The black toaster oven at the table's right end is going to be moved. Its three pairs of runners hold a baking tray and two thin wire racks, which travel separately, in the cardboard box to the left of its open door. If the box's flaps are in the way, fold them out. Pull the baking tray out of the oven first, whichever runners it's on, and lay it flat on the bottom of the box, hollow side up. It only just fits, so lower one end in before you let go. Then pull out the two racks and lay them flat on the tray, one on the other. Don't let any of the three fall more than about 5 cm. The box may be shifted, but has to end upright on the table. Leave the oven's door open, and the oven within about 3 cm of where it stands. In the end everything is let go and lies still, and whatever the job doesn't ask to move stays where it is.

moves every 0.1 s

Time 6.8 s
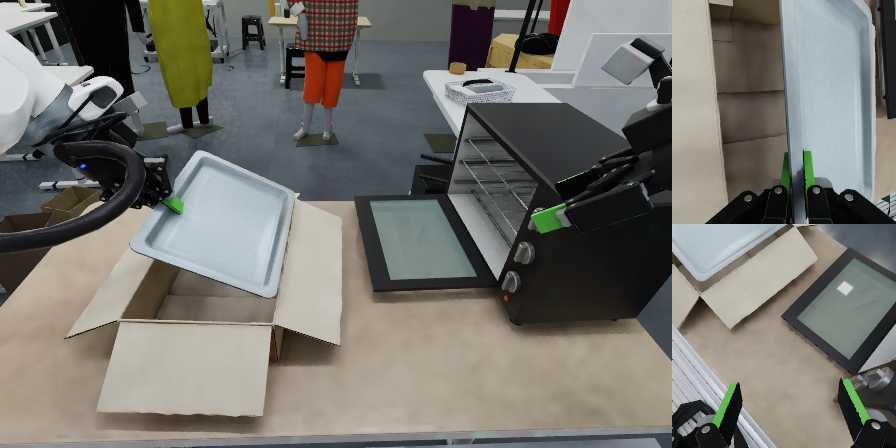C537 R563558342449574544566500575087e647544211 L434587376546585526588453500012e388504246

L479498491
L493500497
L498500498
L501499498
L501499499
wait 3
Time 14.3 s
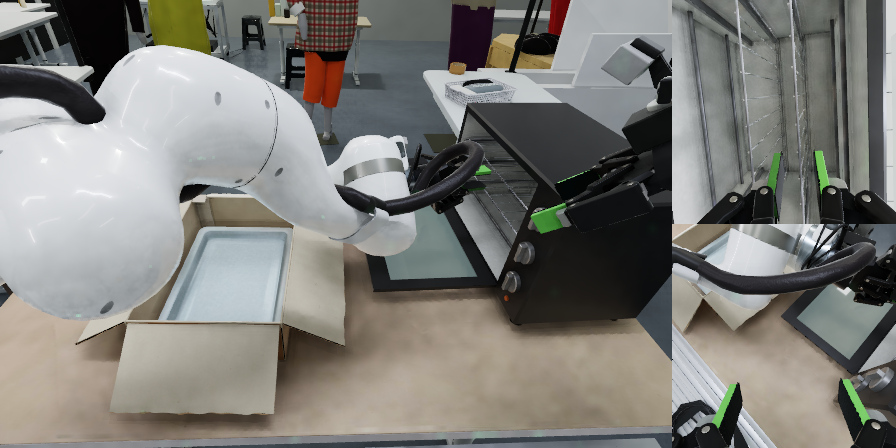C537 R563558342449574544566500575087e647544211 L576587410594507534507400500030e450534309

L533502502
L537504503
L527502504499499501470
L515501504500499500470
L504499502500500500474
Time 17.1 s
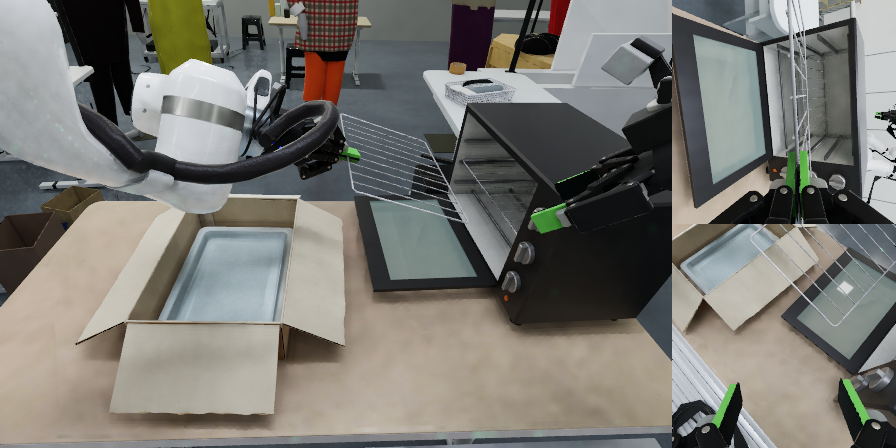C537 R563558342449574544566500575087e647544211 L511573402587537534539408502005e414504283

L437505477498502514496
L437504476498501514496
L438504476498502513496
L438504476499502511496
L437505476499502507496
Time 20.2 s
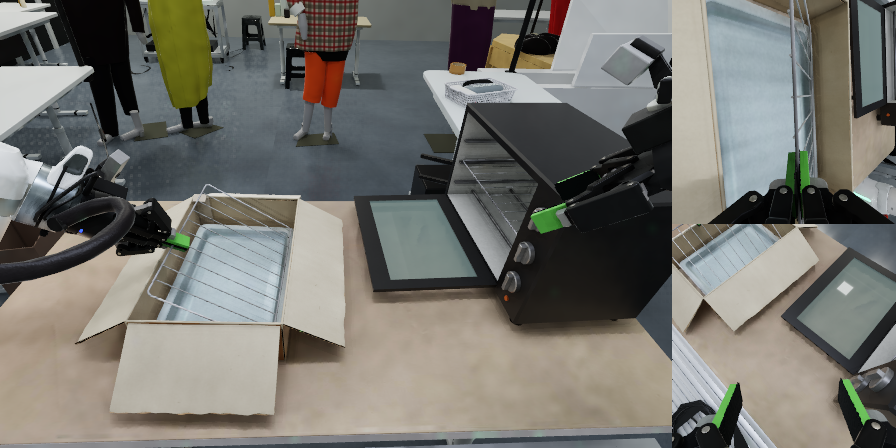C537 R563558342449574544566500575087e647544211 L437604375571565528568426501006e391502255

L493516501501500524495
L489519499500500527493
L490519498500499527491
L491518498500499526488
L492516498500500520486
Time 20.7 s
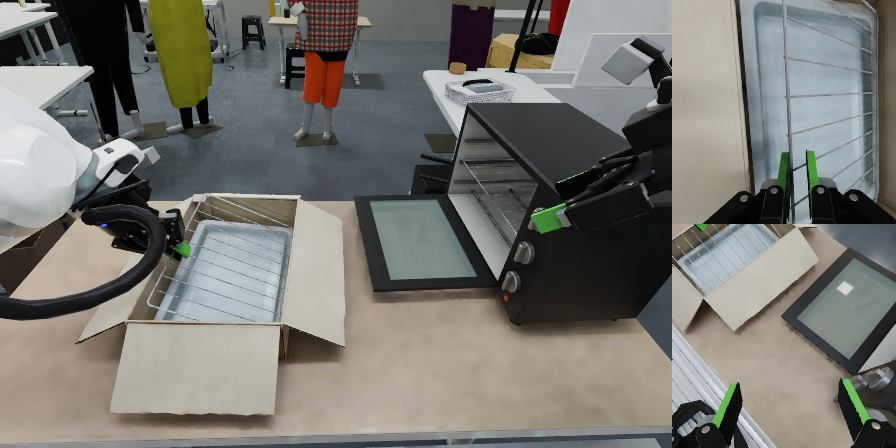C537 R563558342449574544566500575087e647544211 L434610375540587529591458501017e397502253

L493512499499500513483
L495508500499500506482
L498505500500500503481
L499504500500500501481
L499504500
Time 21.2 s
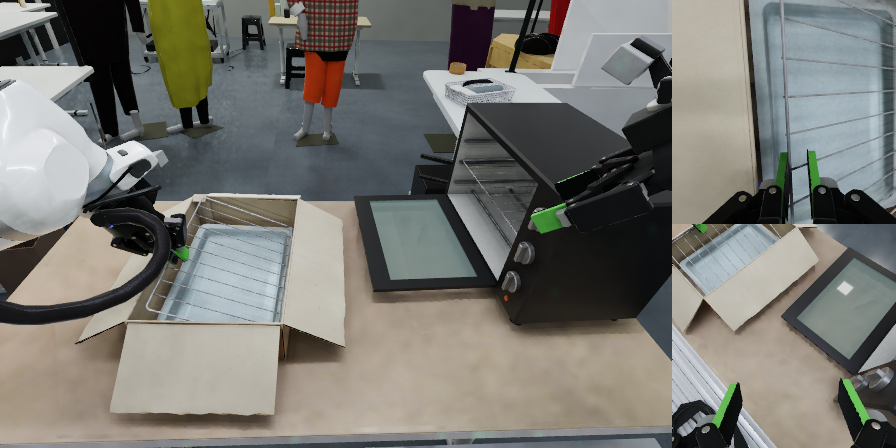C537 R563558342449574544566500575087e647544211 L432612374530591528595469501019e399502253

L499504500
L499504500
L499503500
L500502500
L500502500
L500502500
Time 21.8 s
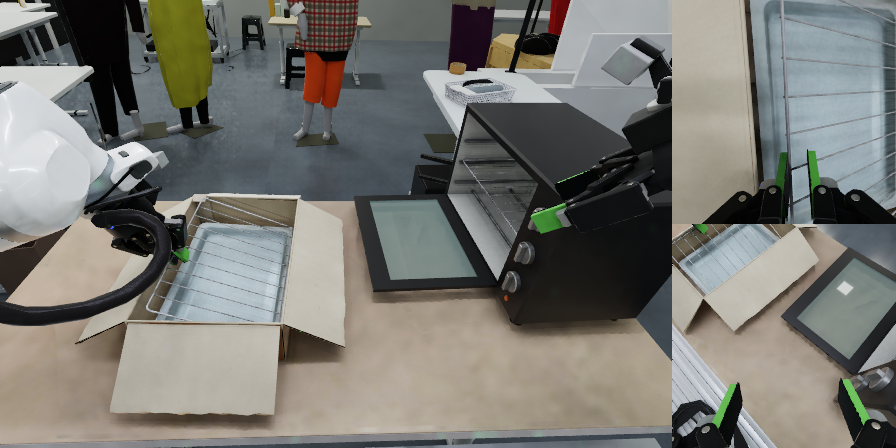C537 R563558342449574544566500575087e647544211 L432612375529591528595469501019e400502253

hold
hold
hold
hold
L499500500500500500514
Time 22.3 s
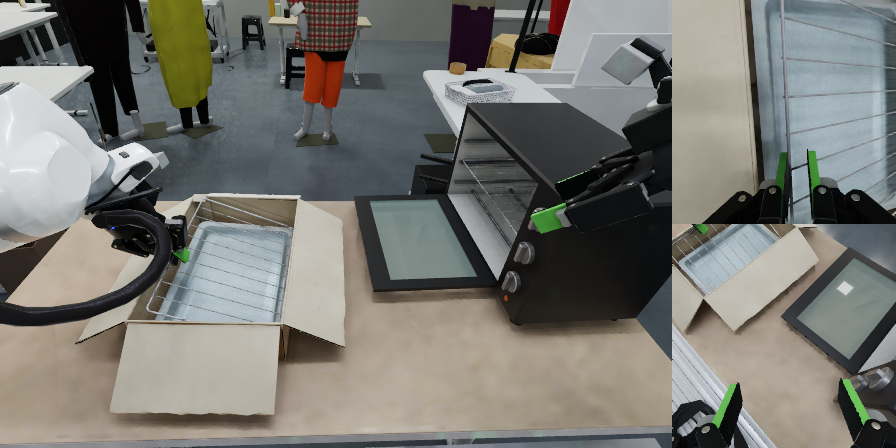C537 R563558342449574544566500575087e647544211 L432613375529591528595469501019e400502253

L499500500500500500511
L499499500500500500511
L500498500500500500509
L500491501
L499488501
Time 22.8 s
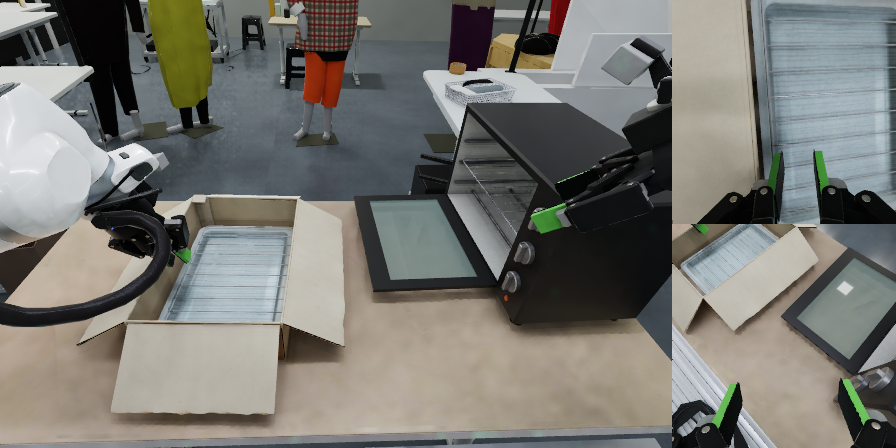C537 R563558342449574544566500575087e647544211 L432613374528592528595470501030e400502253

L498479501
L499472501500500498500
L513468504499500495500
L525470506499500493500
L548477511500500491500
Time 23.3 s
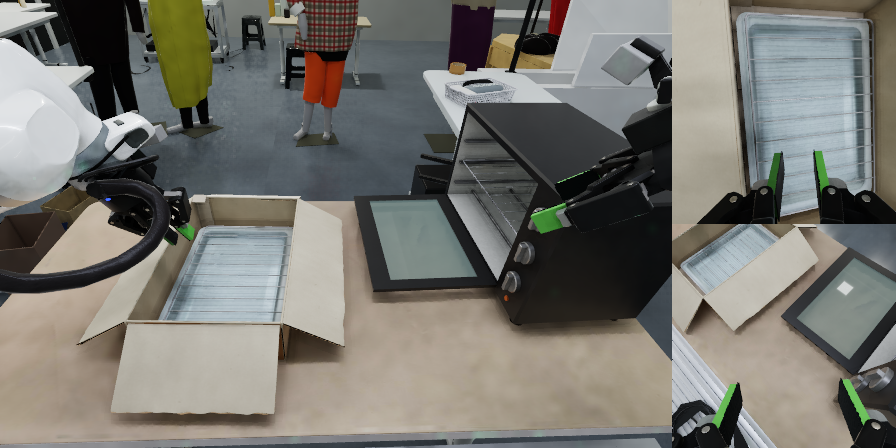C537 R563558342449574544566500575087e647544211 L438600377534590528593464501030e399502250

L560483513500499489500
L569486515500499487500
L567486517500499487500
L567485517500499487500
L568485516500500487500
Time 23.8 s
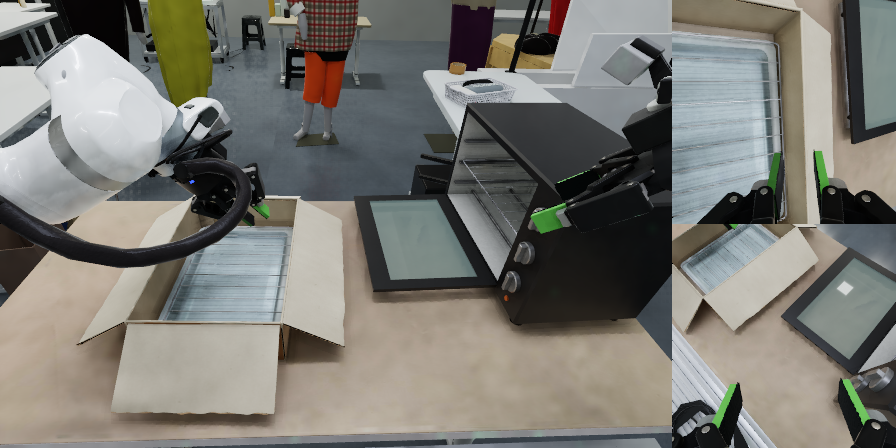C537 R563558342449574544566500575087e647544211 L468595384550582528585448503030e402501262

L568485516500500487500
L567485517500499487500
L568488517500499487500
L568491516501500486500
L568497517501499485500
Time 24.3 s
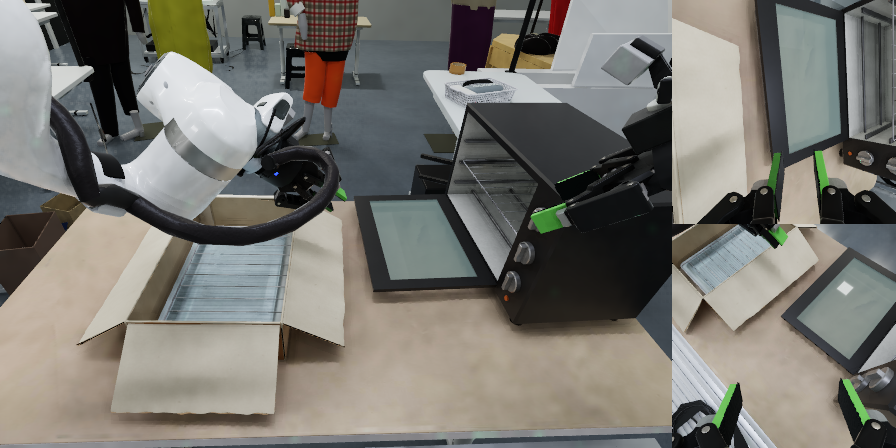C537 R563558342449574544566500575087e647544211 L507591393568568529570429504030e415504281

L568500517501499484500
L569503517502499484500
L568502518502499483500
L568502517502499483500
L568503517502499483500
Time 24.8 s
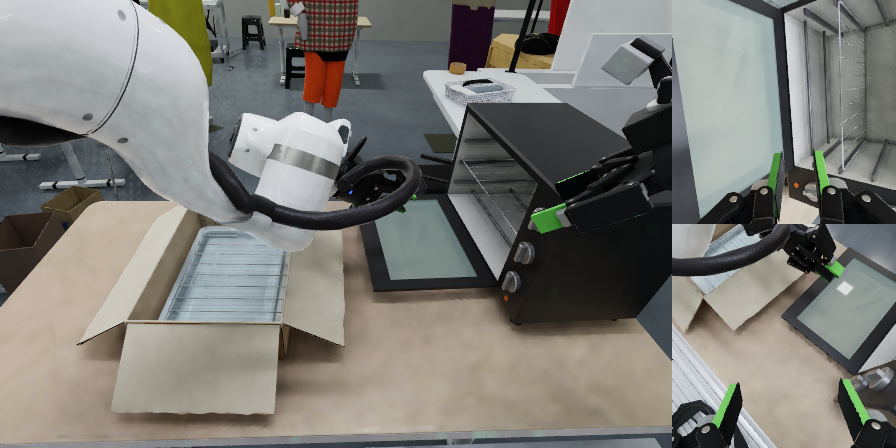C537 R563558342449574544566500575087e647544211 L541596401583547531548412504030e431516299

L569502518502498483500
L569502518502498483500
L562500517502499485500
L554498516502499486500
L537495512501499490500
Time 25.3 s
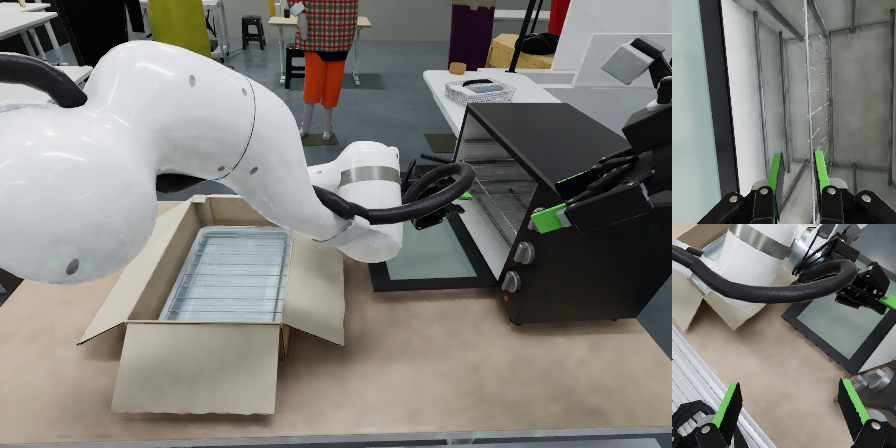C537 R563558342449574544566500575087e647544211 L571601409591524533525403503030e445534313

L525494507501499494500
L511491503501499497500
L505490502
L502493500
L502493500
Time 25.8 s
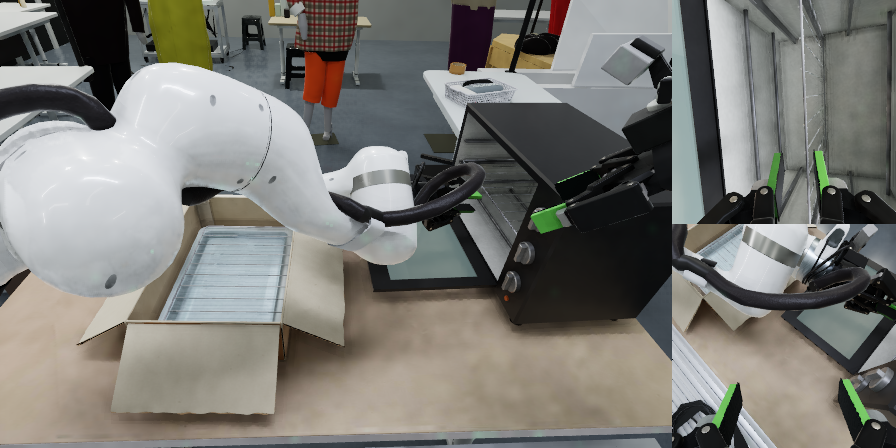C537 R563558342449574544566500575087e647544211 L575601411591522534522403503030e448539315

L502492500
L502492500
L501494500
L501498500
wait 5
L510501500
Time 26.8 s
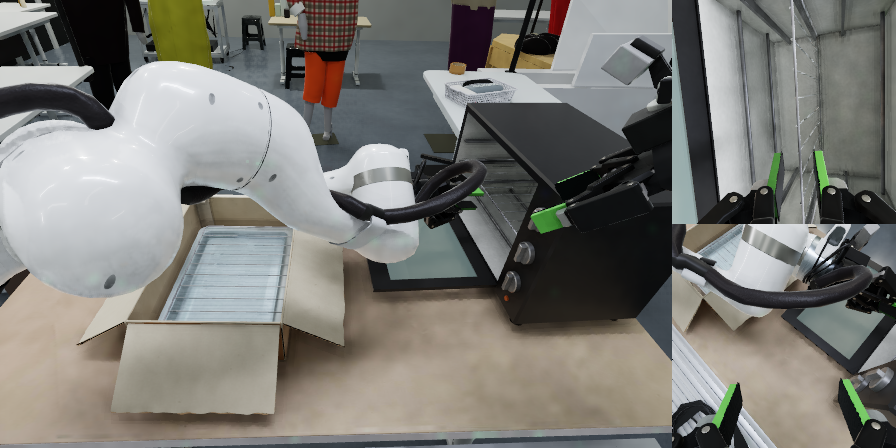C537 R563558342449574544566500575087e647544211 L576599411592520534521402502030e449540315

L521503501
L532507501
L535508503
L525504504500500500470
L515502504500500500470
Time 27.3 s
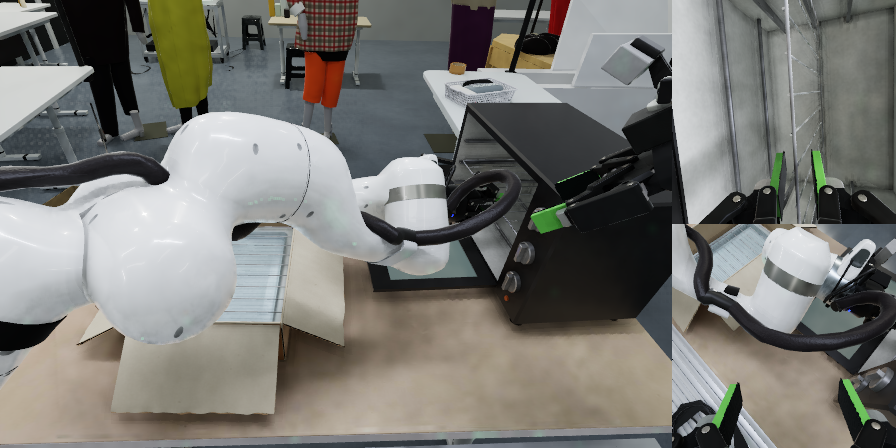C537 R563558342449574544566500575087e647544211 L590602411592520534520402502021e458552315

L504500503500500500474
L501500502500500501484
L500501500500500501493
L499502500500500501493
L499503500500500501493
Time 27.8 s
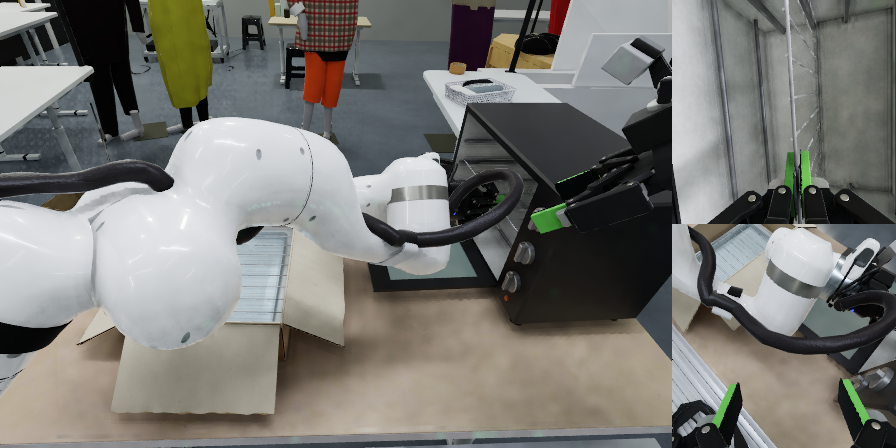C537 R563558342449574544566500575087e647544211 L591601412592520534520402501007e458553315

L499503500
L499503500
L499502500
L499502500
L499502500
L494501500
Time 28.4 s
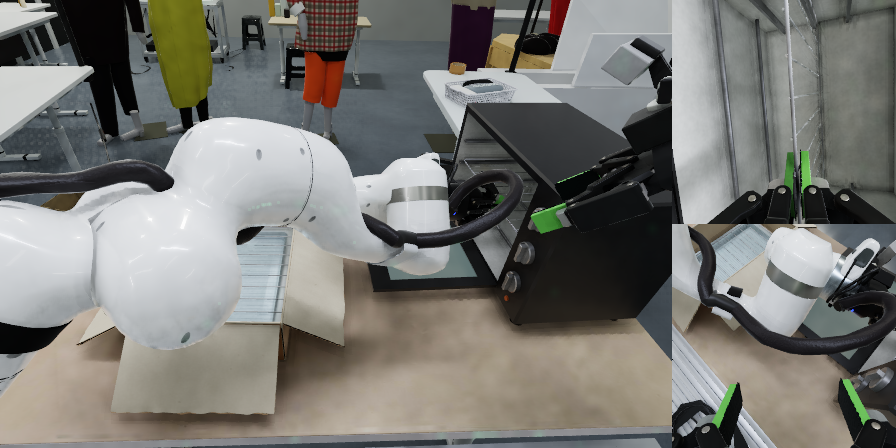C537 R563558342449574544566500575087e647544211 L590602411592520533521402501007e457552315

L490499500
L477494499
L468490498
L456486496500500500493
L452484496500500501493
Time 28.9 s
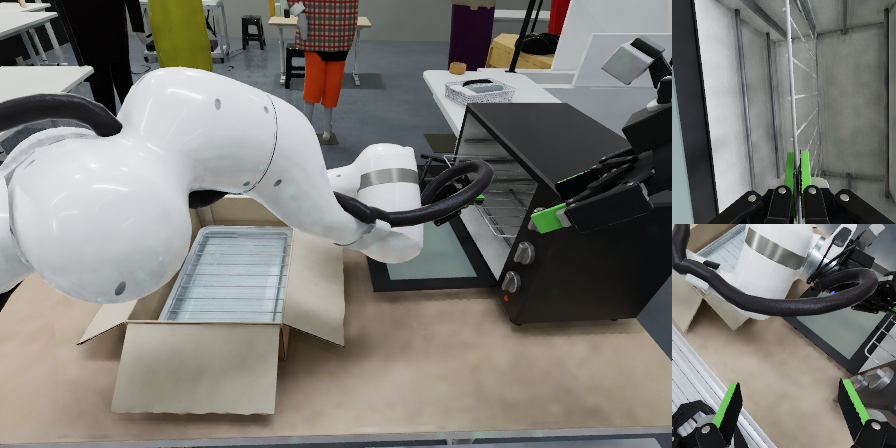C537 R563558342449574544566500575087e647544211 L575599411591523534523403502006e448539314

L450483495500500502493
L450483495500501502494
L449484494500501502495
L448484495499501502495
L449484494499501503495
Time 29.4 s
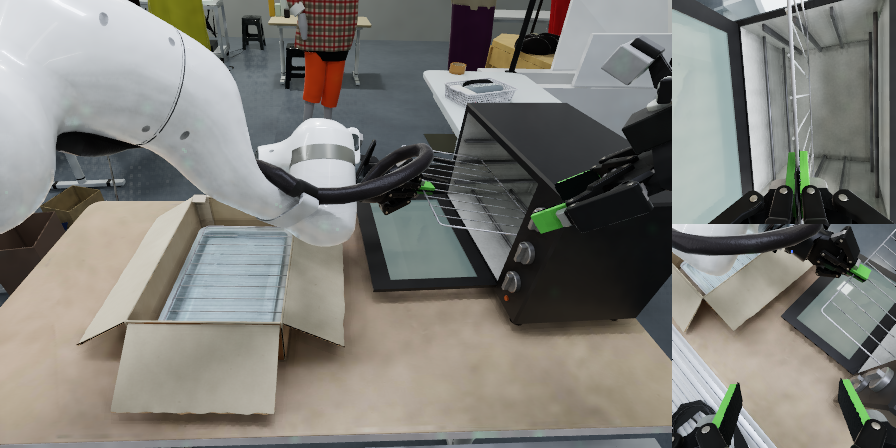C537 R563558342449574544566500575087e647544211 L547592409589529535530405503005e432520306

L450483495500501503495
L451479494500501504495
L452475494499501506496
L451474490499502508496
L449476487499502509496
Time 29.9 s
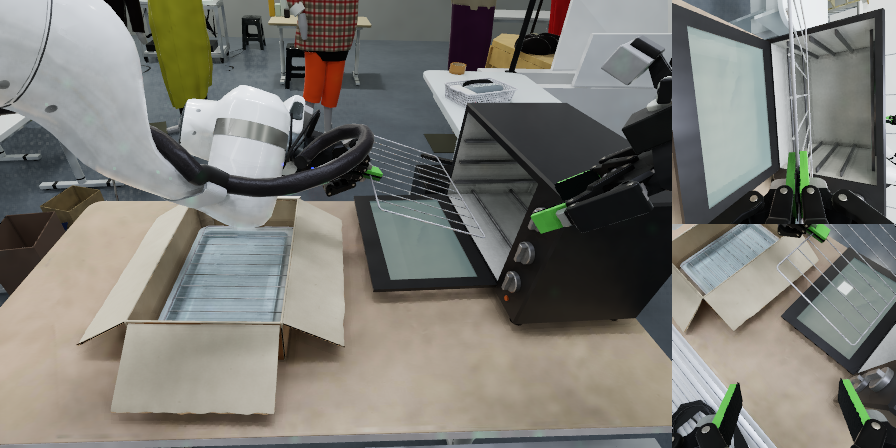C537 R563558342449574544566500575087e647544211 L520583405585541534542410503004e419508291

L446483481499502509496
L443485479499502508496
L442488477499503508496
L441489477499503509496
L442489478499502507496
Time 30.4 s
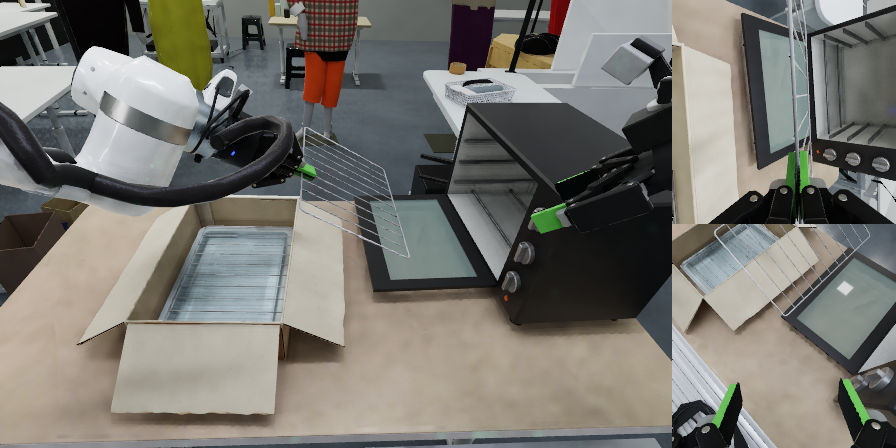C537 R563558342449574544566500575087e647544211 L488578394577556531558419503004e407502271

L442491477499502506496
L441494477500502504496
L440496477500502502496
L441497476500503501496
L440498477500503501496
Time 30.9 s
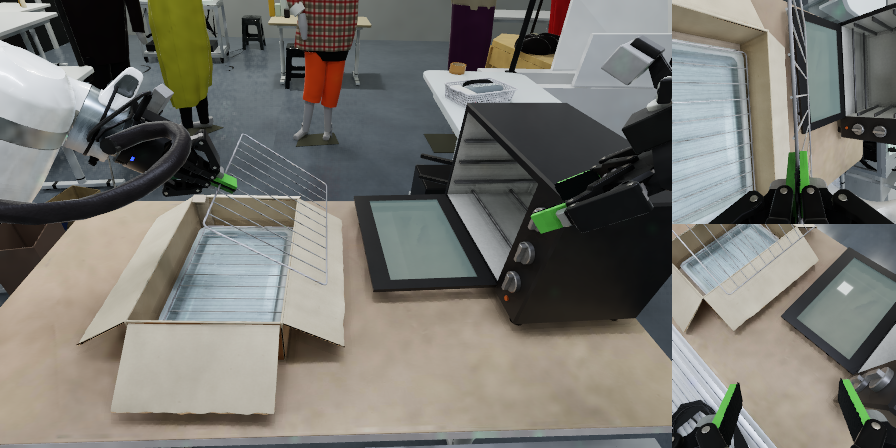C537 R563558342449574544566500575087e647544211 L456578382573562529564423502004e399502252

L446497481
L453497482500502500496
L470497487
L481495492
L495496497
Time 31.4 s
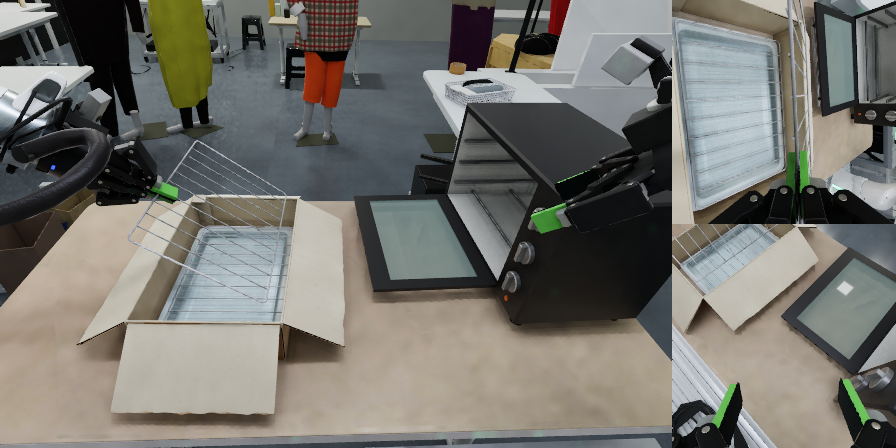C537 R563558342449574544566500575087e647544211 L437579375573563527565424502004e396504243

L500496499
L503495500
L502495500
L502495500
L502495500
L502496501
L501498500
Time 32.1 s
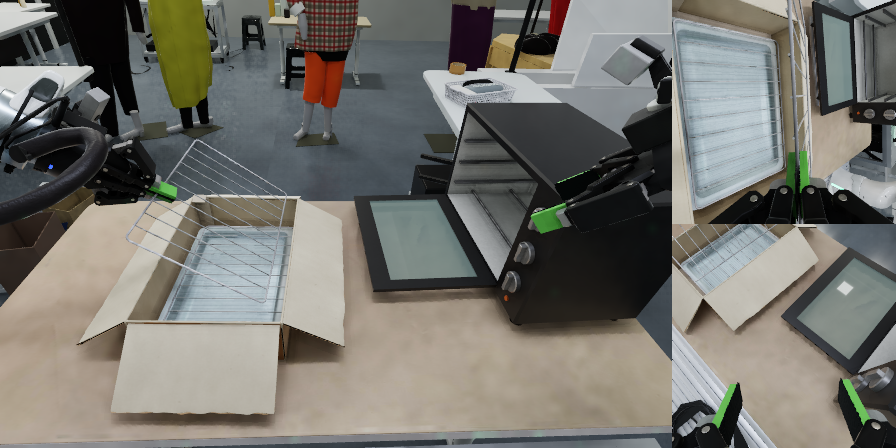C537 R563558342449574544566500575087e647544211 L437578374573562527565424501004e396504243

hold
hold
L501507500
L501516500
L501536501501500499496
L502548502501499498496
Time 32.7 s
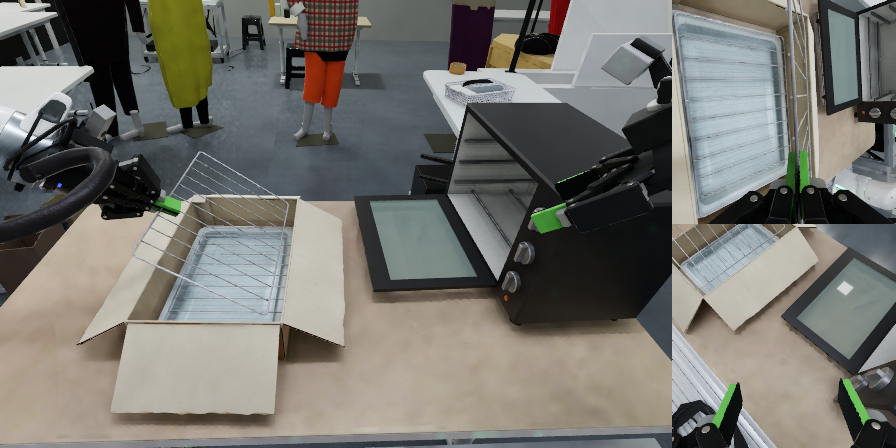C537 R563558342449574544566500575087e647544211 L438588374574561527564423501004e396503246

L501550501501499500496
L500543501501500503496
L497529502501500510496
L494524501500499516496
L491520500500499523495
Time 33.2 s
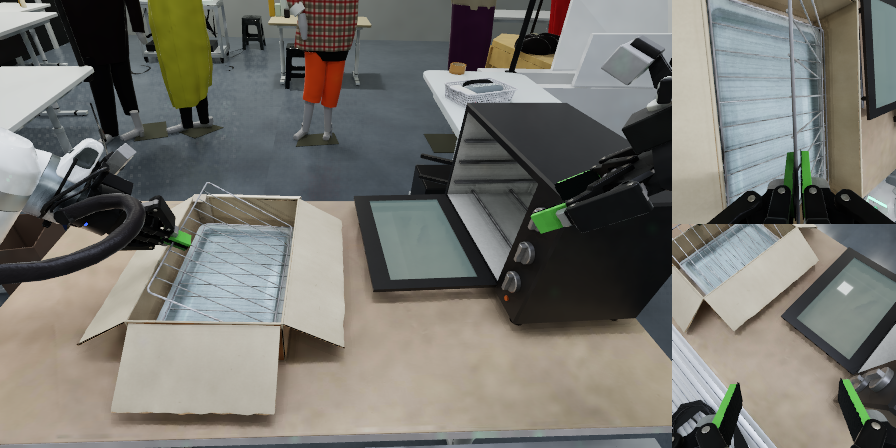C537 R563558342449574544566500575087e647544211 L437604375564572529575433501009e398502254

L489522498500500526493
L490521498499500526490
L491520497499500525486
L492516498499500519484
L493513498500499513482
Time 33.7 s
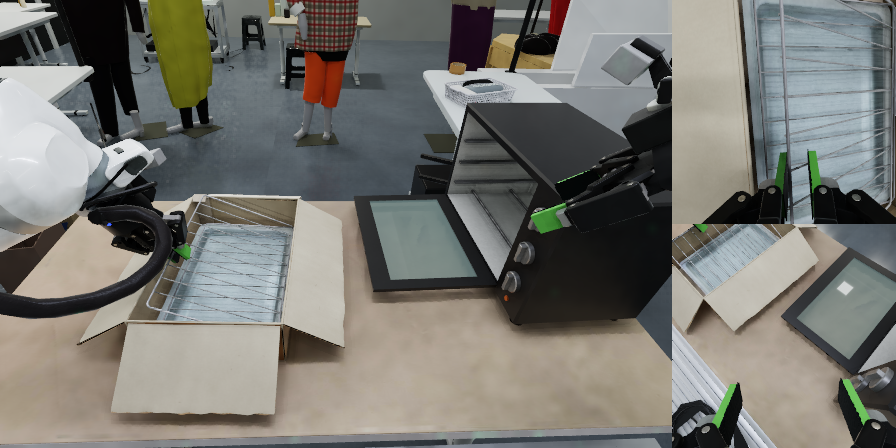C537 R563558342449574544566500575087e647544211 L433611375533590528594466501020e404502252

L496508499500500506480
L497505499500500503480
L498504499499500501480
L498504499
L499503499
L499503499
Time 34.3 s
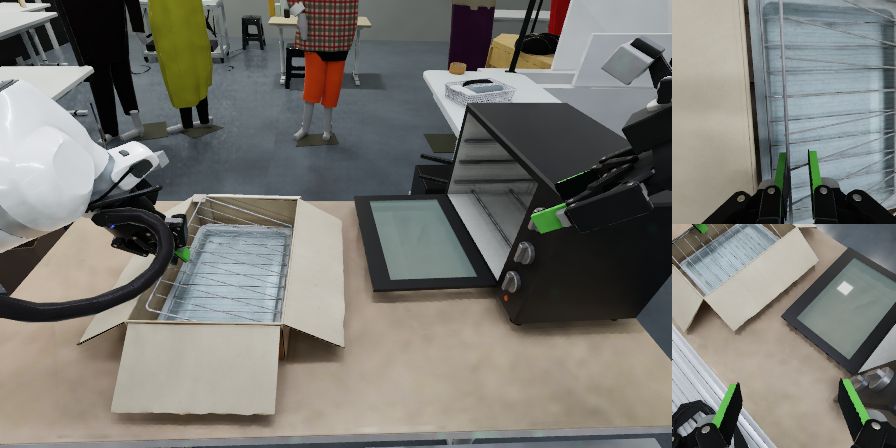C537 R563558342449574544566500575087e647544211 L433612374530591528595469502021e404502253

L499503499
L499502499
hold
hold
hold
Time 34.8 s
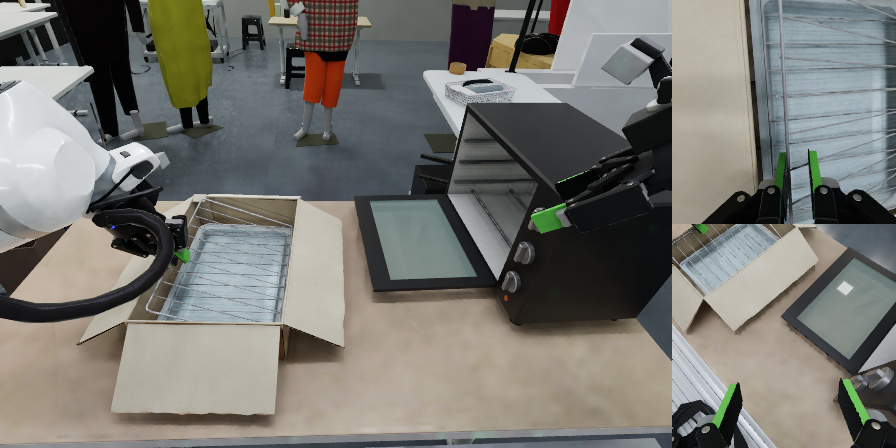C537 R563558342449574544566500575087e647544211 L432613374529592527595469501021e405502253

L499500500500500500514
L499500500500500500509
L499499500500500500509
L500498501501500499507
L501490503
